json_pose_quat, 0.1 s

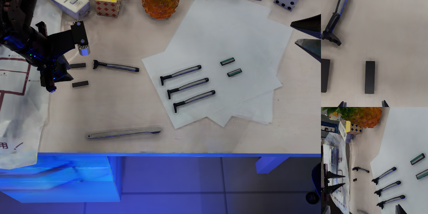R 411 -305 193, 48 74 -47, -3 -52 -85, 54. L 405 173 55, 10 -40 -91, -97 -24 0, 27. Camera -1 -1 697, 44 -5 -89, -1 -100 5
{"right": {"position": [0.411, -0.305, 0.193], "rotation": [0.469, -0.847, 0.132, -0.212], "gripper": 0.054}, "left": {"position": [0.405, 0.173, 0.055], "rotation": [0.131, 0.771, -0.602, 0.164], "gripper": 0.027}}

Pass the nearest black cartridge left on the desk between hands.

{"right": {"gripper": 0.055}, "left": {"position": [0.399, 0.175, 0.052], "rotation": [0.136, 0.762, -0.611, 0.165], "gripper": 0.028}}
